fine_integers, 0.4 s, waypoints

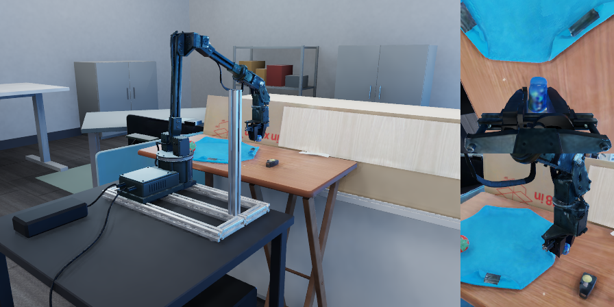R 283 -71 82, 2 -1 -100, 98 -18 2, 21. Camera -671 -693 337, 77 58 -26, 61 -80 1
28314,-7129,8160,24009,19970,213,2132

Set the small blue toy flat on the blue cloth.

31637,-898,6819,23362,20894,139,0
